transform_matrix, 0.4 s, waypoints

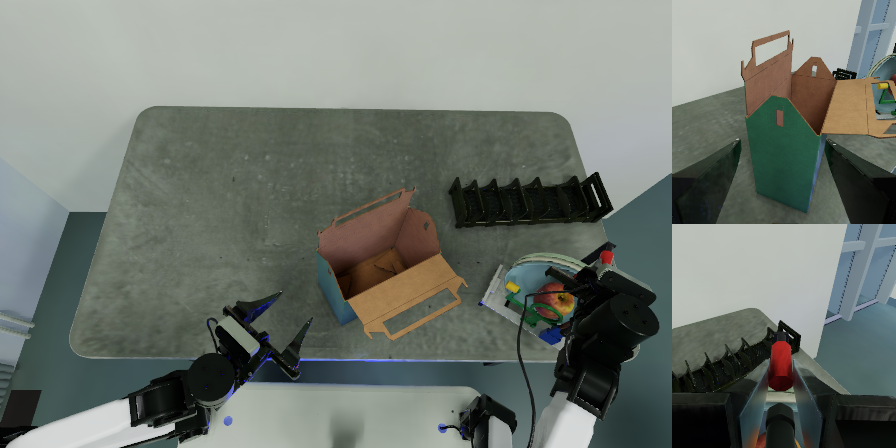R 255 -461 322, 79 -53 -32, -55 -83 1, 18. L 180 82 279, 76 -62 -21, -63 -77 0, 69. Camera 15 13 959, 44 -1 -90, 2 -100 2
right matrix: 0.268 -0.551 0.790 0.255 -0.166 -0.835 -0.525 -0.461 0.949 0.010 -0.315 0.322; gripper: 0.018
left matrix: 0.163 -0.634 0.756 0.180 -0.136 -0.773 -0.619 0.082 0.977 -0.001 -0.212 0.279; gripper: 0.069

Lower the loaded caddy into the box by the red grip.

right matrix: 0.192 -0.550 0.813 0.257 -0.125 -0.835 -0.536 -0.462 0.973 0.001 -0.229 0.357; gripper: 0.000
left gripper: 0.070
